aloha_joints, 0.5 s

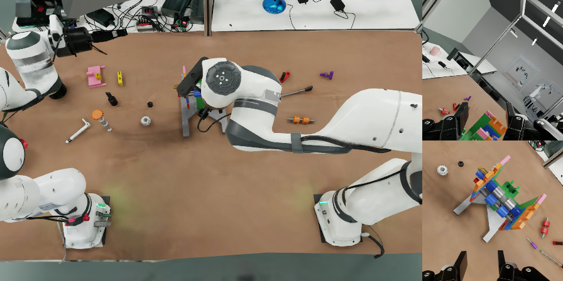R joints 37 -5 31 -109 -20 114 23, 282 -6 412, 40 6 -91, 73 -62 28, 44. L joints 20 -14 -18 -135 -97 97 79, 516 293 485, 24 -97 -1, -72 -19 66, 48. Camera -177 3 1172, 39 0 -92, -1 -100 0
[0.356, -0.251, -0.316, -2.355, -1.688, 1.688, 1.387, 0.57, 0.643, -0.093, 0.538, -1.900, -0.341, 1.994, 0.403, 0.52]

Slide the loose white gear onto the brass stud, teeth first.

[0.355, -0.254, -0.326, -2.354, -1.733, 1.727, 1.385, 0.57, 0.643, -0.093, 0.538, -1.900, -0.341, 1.994, 0.403, 0.52]
